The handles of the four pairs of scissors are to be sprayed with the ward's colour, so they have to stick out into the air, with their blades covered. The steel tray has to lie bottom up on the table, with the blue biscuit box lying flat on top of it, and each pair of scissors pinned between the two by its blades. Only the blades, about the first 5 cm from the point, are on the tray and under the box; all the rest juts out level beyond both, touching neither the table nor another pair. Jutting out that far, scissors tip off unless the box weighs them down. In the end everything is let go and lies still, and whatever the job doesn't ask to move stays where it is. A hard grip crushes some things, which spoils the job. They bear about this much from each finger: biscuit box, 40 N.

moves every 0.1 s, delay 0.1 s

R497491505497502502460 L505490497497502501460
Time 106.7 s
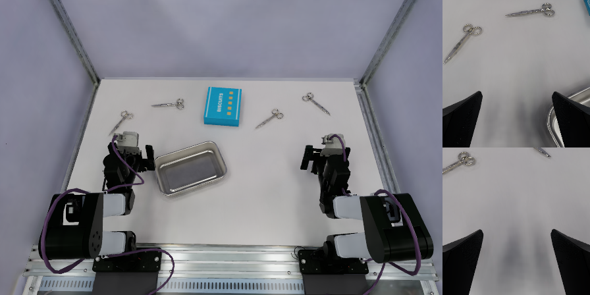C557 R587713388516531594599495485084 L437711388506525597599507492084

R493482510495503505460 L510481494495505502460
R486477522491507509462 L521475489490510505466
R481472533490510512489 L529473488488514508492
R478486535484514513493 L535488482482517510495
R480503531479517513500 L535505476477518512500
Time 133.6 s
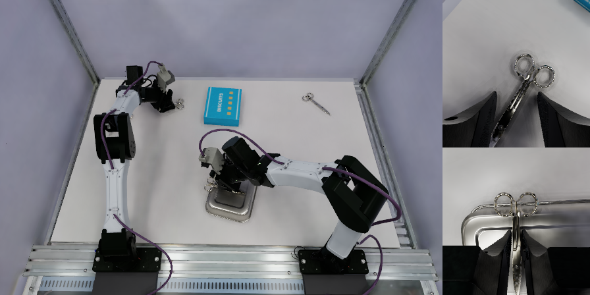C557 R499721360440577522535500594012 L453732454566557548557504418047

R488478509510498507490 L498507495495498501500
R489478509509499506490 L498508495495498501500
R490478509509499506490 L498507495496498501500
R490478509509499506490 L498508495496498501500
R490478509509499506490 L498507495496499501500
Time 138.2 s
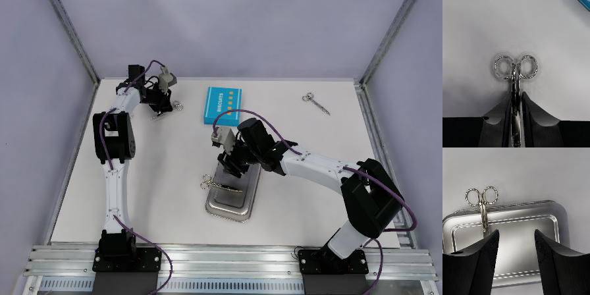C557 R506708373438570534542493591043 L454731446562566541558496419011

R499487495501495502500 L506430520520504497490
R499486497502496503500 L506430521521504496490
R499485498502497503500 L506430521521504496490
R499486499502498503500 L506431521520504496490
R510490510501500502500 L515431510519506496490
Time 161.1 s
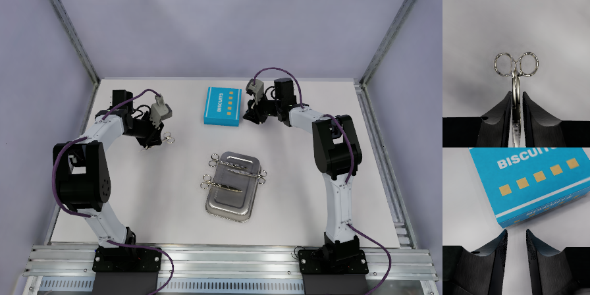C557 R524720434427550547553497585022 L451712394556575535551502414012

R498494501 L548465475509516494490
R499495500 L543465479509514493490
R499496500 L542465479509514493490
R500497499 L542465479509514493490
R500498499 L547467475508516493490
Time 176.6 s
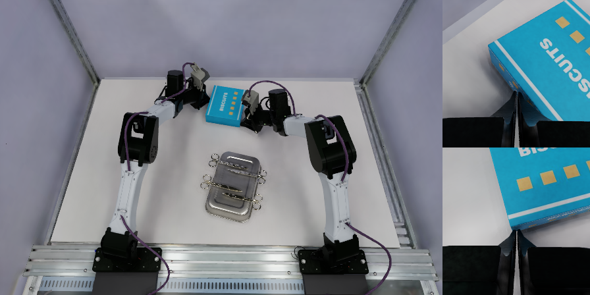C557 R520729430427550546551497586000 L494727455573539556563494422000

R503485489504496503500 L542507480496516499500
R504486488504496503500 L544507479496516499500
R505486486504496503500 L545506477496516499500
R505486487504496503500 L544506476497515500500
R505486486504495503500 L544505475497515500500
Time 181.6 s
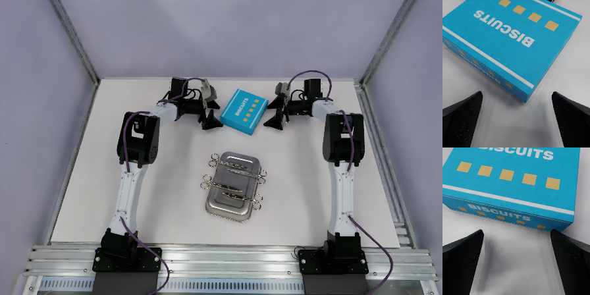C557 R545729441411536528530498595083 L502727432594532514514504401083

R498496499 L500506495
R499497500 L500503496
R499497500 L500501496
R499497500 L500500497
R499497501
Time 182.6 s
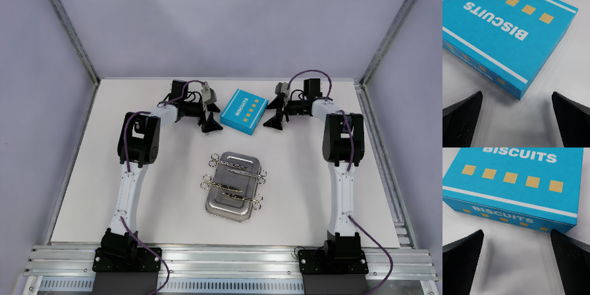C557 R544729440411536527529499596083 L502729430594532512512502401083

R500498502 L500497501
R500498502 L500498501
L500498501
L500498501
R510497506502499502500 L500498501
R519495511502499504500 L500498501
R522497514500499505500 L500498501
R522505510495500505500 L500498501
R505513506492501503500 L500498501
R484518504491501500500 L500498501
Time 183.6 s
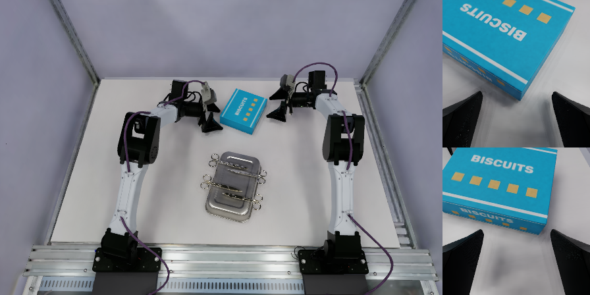C557 R548723447409531529528493596083 L502729430594532512512502401083

R475516505493501499500 L500498501
R470511510497502499500 L500498501
R478505506500503499500 L500498501
R491502502502504499500 L500498501
R497502490500503499500 L499498499500501500500
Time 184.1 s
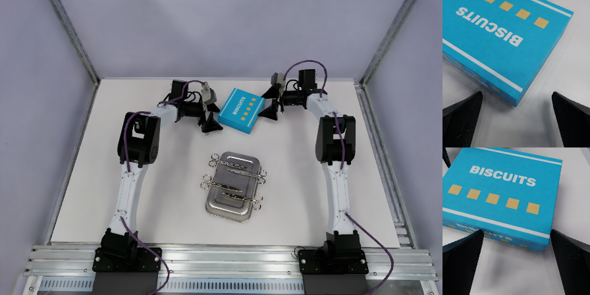C557 R539725449408531526526495597083 L502729430594532512512502401083

R495495481499501499500 L497498498
R494490476 L495498495500503500500
R492490475498501499500 L494498493500504499500
R491491475 L493497491500505499500
R491493475499501498500 L493496491501505499500
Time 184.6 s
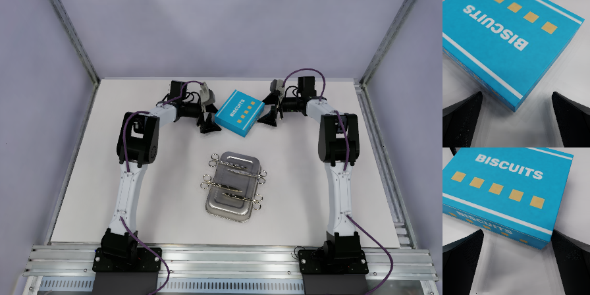C557 R538727442409532527526495596083 L501730429594532511511501401083

R491493476 L495495491501505500500
R491494476499501498500 L496494492501505500500
R491495477 L498493494501504500500
R491495479498501498500 L500491496502503499500
R493496485498501499500 L501491498
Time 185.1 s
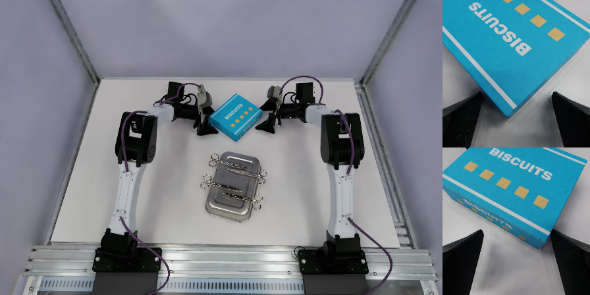C557 R536726434409533526526495596083 L498731427594533507507501400083

R498498491497502499500 L501491499
R502501494497502499500 L501491499
R504503495497503499500 L501491499
R506506496497503499500 L501491499
R508508497496503499500 L501491500
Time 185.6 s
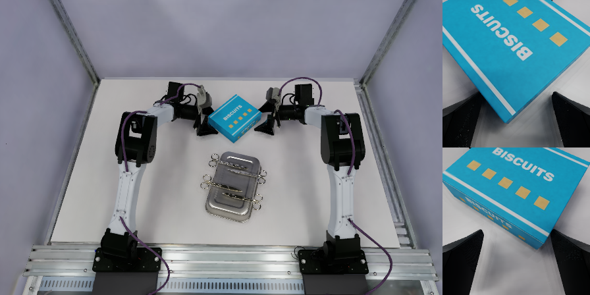C557 R535726432409534526526495596083 L498731426594533506506501400083

R510509497496504499500 L501492500
R510510497496504499500 L501492501
R509510497496503499500 L501492501
R508510496496503499500 L501494501
R508510496496503499500 L501496501
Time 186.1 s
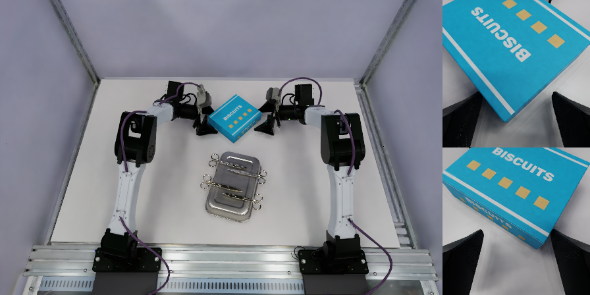C557 R535726432409533526526495596083 L498730426594532506506501400083

R508510496496503499500 L501498501
R508510496496503499500
R507509496496503499500
R506507497496503499500
R504503500498502499500
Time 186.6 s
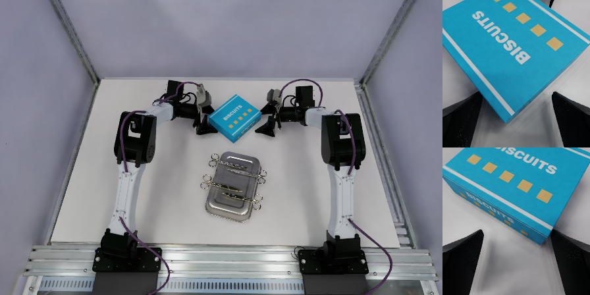C557 R536728431410534526527497596083 L498729426595532506506502400083

R502500502
R501498502
R501498502
R501498502
R500498501
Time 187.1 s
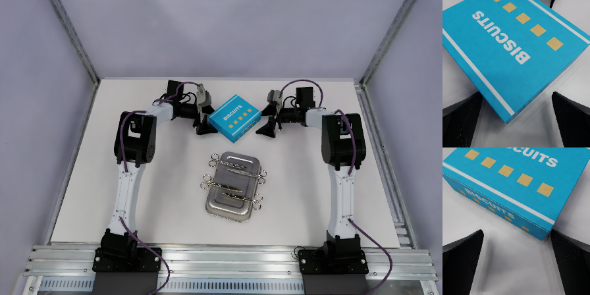C557 R537729431410535527528499596083 L498729426595532506506502400083

R500498501
R500498501
R500498501
R500498501
R500498501
R500498501
R492500513501502500500 L506504501499502500500
R485503524502505499500 L511507501498504500500
R481504528502505499500 L510508502498504500500
R479510525502504500500 L506520498494504501500
R474512504498499501500 L512524488493505501500
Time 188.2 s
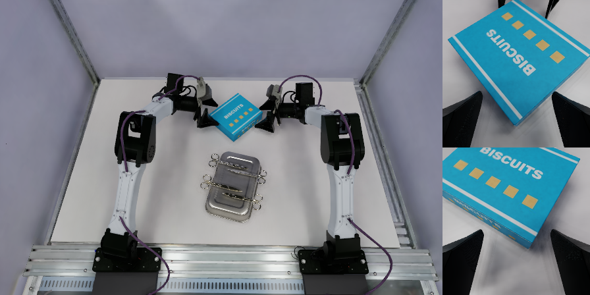C557 R535726437412535532533495594083 L499723431595530506504509400083

R472508489496494503500 L519518484495506499500
R477495488499493504494 L518509485497505499494
R479486489501492505494 L517501487499505498494
R481474490501492505488 L515491487498504498488
R483463490502493504488 L512481487498504499488
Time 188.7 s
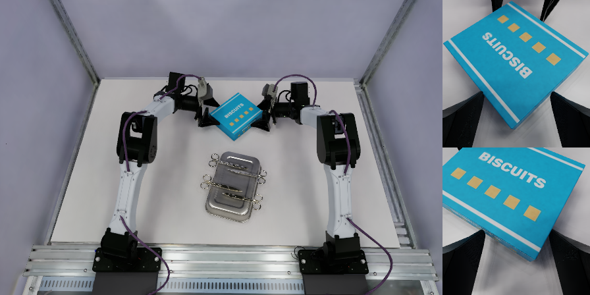C557 R532727438412535532533497594078 L500723431596529504502508400079

R482452486501492505488 L513474481496503500488
R481441483502491505491 L514468476495502500491
R479435477503489505494 L515458474498501500494
R478435471503487506500 L516455473500499499500
R477440465503485506500 L516457472503498499500
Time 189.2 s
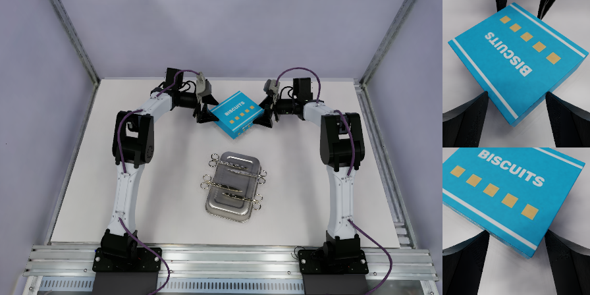C557 R533719435412537530533502594068 L500713428596529505503508400068

R476448460502484507500 L516461473504496499500
R476455457501484507500 L515469471503495499500
R475459455501483508500 L514474470503495499500
R475463452501483508500 L513478469502494499500
R474465451501482509500 L512480469502493499500
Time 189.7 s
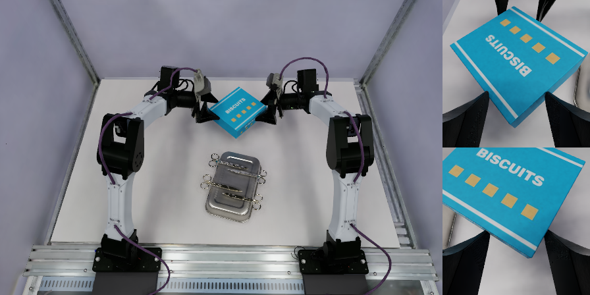C557 R533707427411537525527502596067 L500700418595528511508511401066

R474467449501482509500 L511483468502492499500
R474467448501481510500 L509483468502491498500
R474469446501481510500 L509485467503490498500
R475470444500481510500 L508486467503489498500
R475472442500482511500 L507488467503488497500
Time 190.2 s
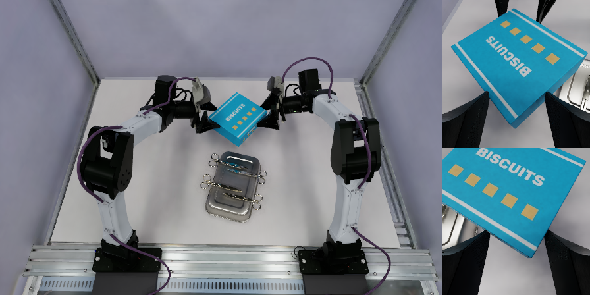C557 R533701416409538517519502598067 L500694404594527520517512402066

R476473441499482511500 L506488467503487497500
R476475440499482512500 L505490466503486496500
R476475440499482512500 L504491467503485496500
R477478439498483513500 L503492467502484495500
R478479439497483513500 L502493468502483495500
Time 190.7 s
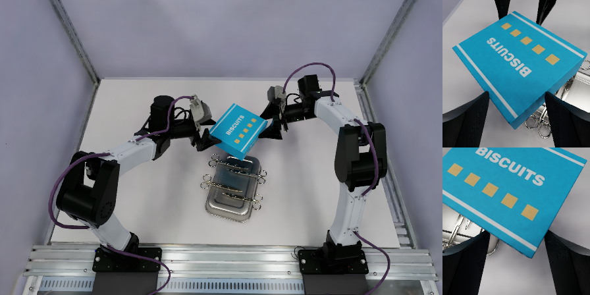C557 R532699402408539507508502600067 L501691387592526530528512405066

R478480441497484513500 L500495469502482495500
R478481442497484513500 L499496470502481494500
R479483442497486512500 L498498471501481494500
R480484443497486512500 L497499472500480493500
R481485444497487512500 L496502473499480493500
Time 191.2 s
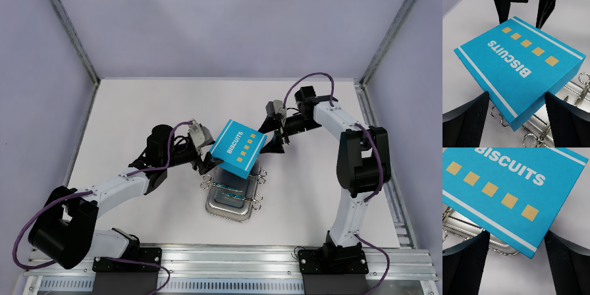C557 R530700387408539495496503600067 L502690368588523541539511409066

R481486446497487512500 L495505473498479494500
R482485457496490511500 L494504487498482495500
R482487460496491511500 L494505490498482494500
R482488461496492511500 L493507490497482494500
R483502467494494510500 L496520494498486496500
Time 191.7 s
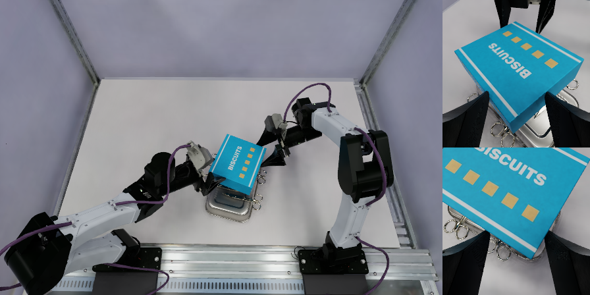C557 R529702376409539487486501599066 L503691354585521549548509413066

R484514477492496510500 L499525503500489496500
R485515487492498510500 L499523513501491497500
R483518491493498511500 L502518514503493494500
R482521489493498511500 L504506512506495490500
R483514487493498511500 L504500512507495490500
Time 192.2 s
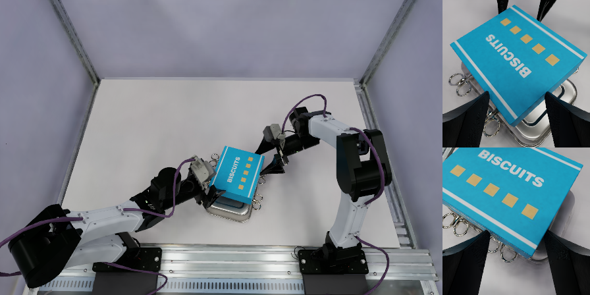C557 R529710373409539485484500599066 L503704350582527551551506414066

R483507485492498511500 L503498511506495491500
R485504486492498510500 L499500509504494493500
R489508488492499508500 L495511506500494497500
R494508491493500505504 L489522501496494502505
R499507494495499503500 L485528498494494505505
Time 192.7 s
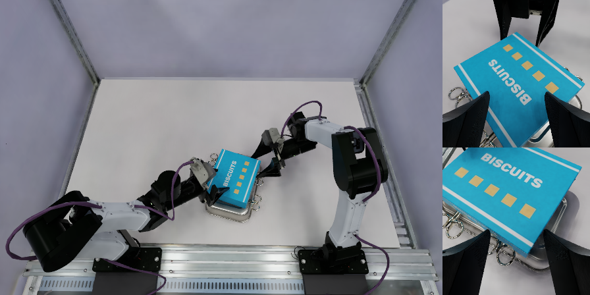C557 R527712372407534484483500599065 L505702352584516552551508414066

R504506498497499500511 L478533494491494507510
R509505501498499499508 L474537492490494509507
R512502504498500499510 L473531489490495509510
R515499507498500499505 L474526487490497508506
R514494504497499499500 L475520485490498508500
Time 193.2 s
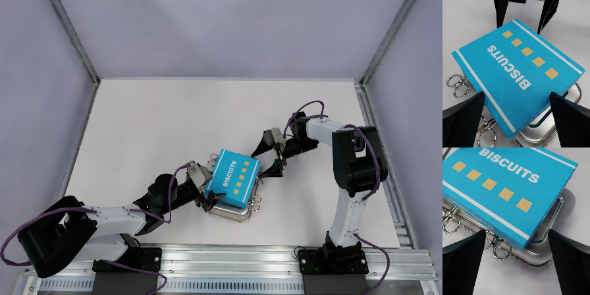C557 R529712374407534485483496598079 L501705350583520552551507415079

R512489502497498498500 L477515484490499508500
R507480498496498499500 L481509486490499509500
R504475495496498499500 L486506488489499510500
R502481492495498499500 L490510494489498510500
R501488491495498499500 L493514499491497509500
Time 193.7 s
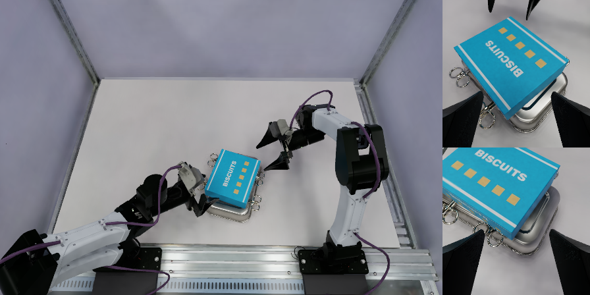C557 R532706378408536486483494598080 L497700345584523549549506413081

R501492492496499500500 L493522500492497508500
R500494493497499500500 L493522501493496507500
R500494495 L495517503495496505500
R500494495 L495514504496496504500
R500495496 L496511504497496503500
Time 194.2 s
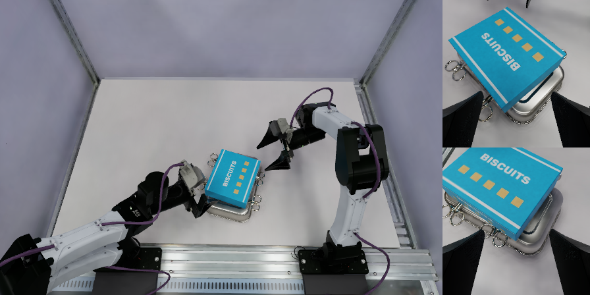C557 R533705377408536484482496598080 L496702343583530547548503412081

R500496497 L496506505499496502500
R500498499 L497503504499496500500
R499498500 L498502503
L499501502
hold
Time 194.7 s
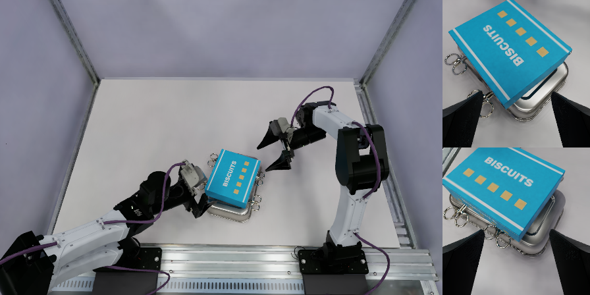C557 R533704376408536483481498598080 L495704344581533548550503414081

hold
hold
hold
R505500496500501494494 L501490501501504503500
R511500491501502487494 L502480503501508506500
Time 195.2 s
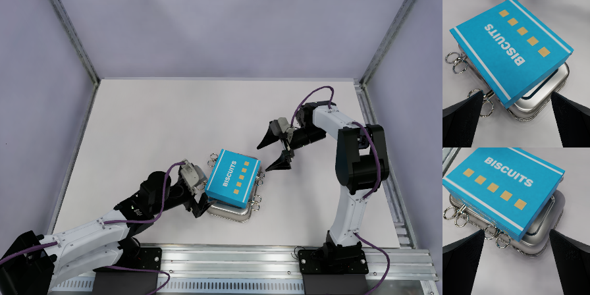C557 R533704376408536483481498598080 L495704345581533549551502414081

R512504489502506481494 L504476506502514510500
R511512486502510478500 L507476505502521512500
R508522490502516478500 L508490500500527515500
R504528495503520479500 L507501495498531516500
R502529501503524484500 L508503492497534513500
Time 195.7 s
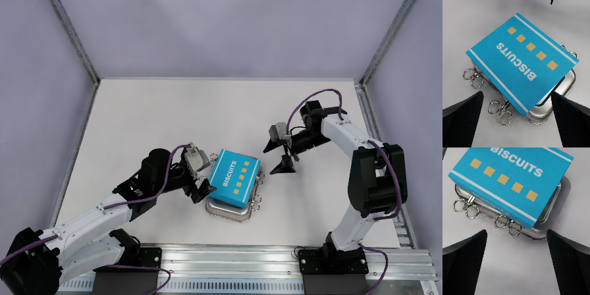C557 R537702370416554493489495599074 L495695352582540541541508409081

R501527506505528488500 L508501491497535509500
R498525509505530494500 L509499490497536503500
R496524509505531497500 L509498490496536499500
R489524511504529502500 L510497490496536494500
R484524514504527505500 L511496490495535490500
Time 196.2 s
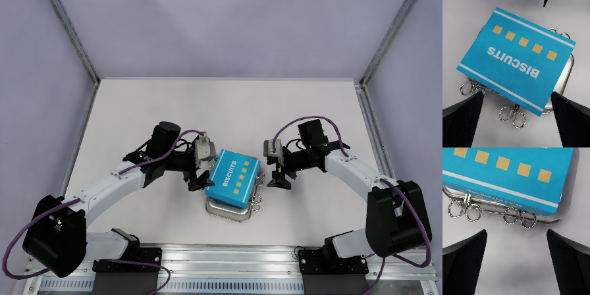C557 R537710365425564517515491598074 L496697356586550512510507401081

R486517516504520505500 L511494491495533484500
R491508518504515504500 L511493491495531479500
R495499520505510503500 L511494495497526476500
R497499515505506502500 L511495497498521474500
R498502509503504501500 L510491495499516478500
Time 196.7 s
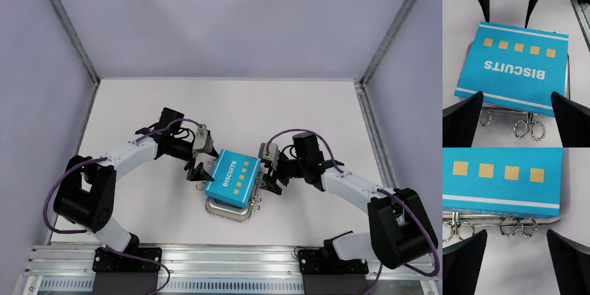C557 R535715366428562531533491594074 L498701361591538484481504402081

R498503507503503501500 L508491494500511483500
R498504505502502501500 L507489496501508488500
R498504503 L506491497500506491500
R499502503 L504493496499505493500
R499502502 L504495496498504495500
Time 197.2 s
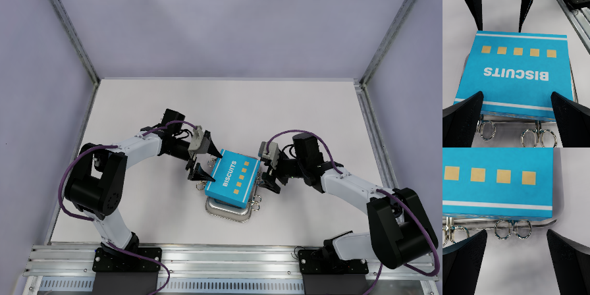C557 R534715368428560535536489593074 L499704362593529477474507404081

R500503500 L503495496498503495500
R500503499 L503496497497503496500
R501502499 L503499497497503496500
L503499496496503497500
L503496496497503496500
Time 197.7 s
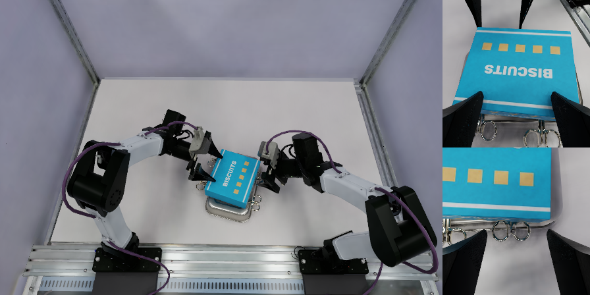C557 R534715369428560535536489593074 L499706363593529477474507404081

L503494496498503496500
L503493496498503496500
L503493495498503496500
L503493495498503496500
L502494495498503497500
L502494495498502497500
L501495495498502498500
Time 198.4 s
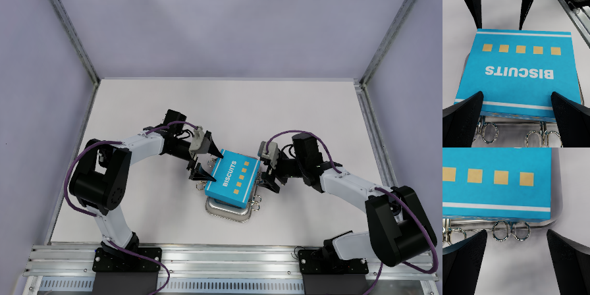C557 R534715369428560535536489593074 L500705363593527476473507404081

L500497495497501499500
L499499496
L499499498
hold
hold
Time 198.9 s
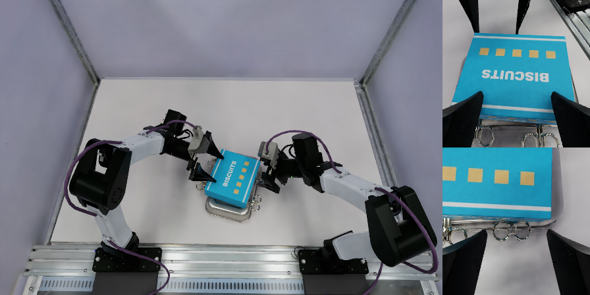C557 R534715368428560535536489593074 L500704362593525474472505404081

hold
hold
R495507504497504499500 L500505501499500501500
R490516509494508498500 L500510500498500501500
R491521505492507497500 L500513500496500502500
R493518503493504497500 L500515499496500502500
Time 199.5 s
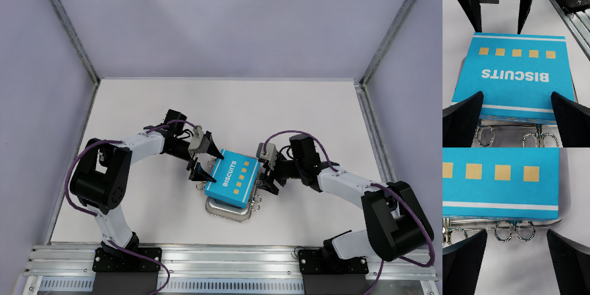C557 R533720367430564532537494593074 L500705362593525474472504404081

R497507506498503499500 L500513499496500502500
R498500507500503500500 L499513499497499502500
R498496508501503501494 L499513500497499502500
R498494509502503501494 L498513500498499503500
R498494509502502501488 L498513499498499503500
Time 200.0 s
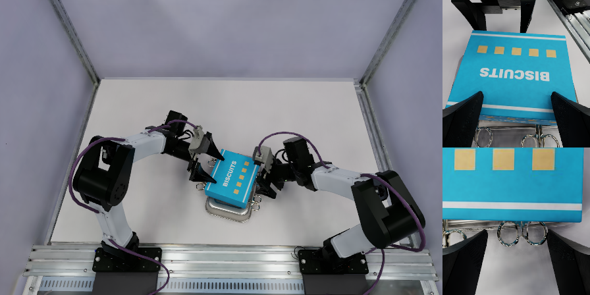C557 R533725366432568528537500593070 L500706362593523473471502404081

R498494509502502501488 L498512499498499504500
R498494509502502501488 L498512499498499504500
R497493509502502501488 L498513500498499504500
R497493508502502501488 L497512500498498504500
R497493508502502501489 L497511500498498504500
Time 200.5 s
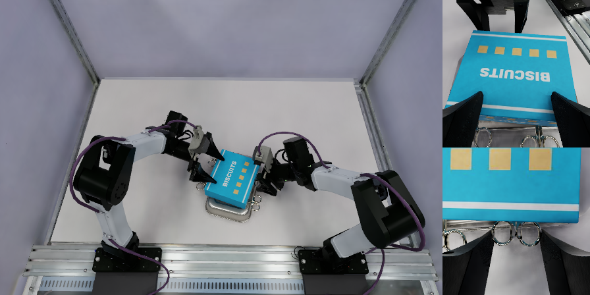C557 R533726366432568528538500593054 L500706362593522472471501404081

R497494508503502501494 L497511500499498504500
R497494508503501501494 L497511500499499504500
R497494507503500501494 L497511499499499504500
R497494506504500501504 L497510499499499504500
R504494500503499502500 L497509498499499504500
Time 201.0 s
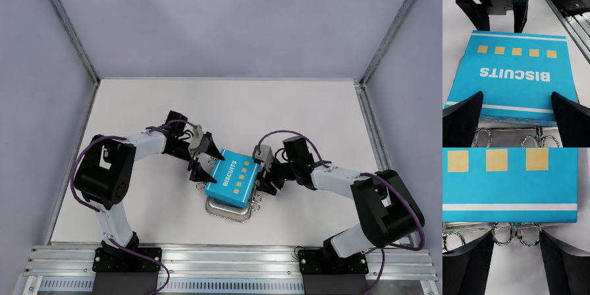C557 R533726366433569529540500592054 L500706362594522472471502404081

R510495493501499502500 L497509498499499504500
R518494489502498502500 L497509498499499504500
R523493484501497503500 L497509498499499504500
R520497482501496502500 L497509498498499504500
R519502478499495502500 L497509497498499504500
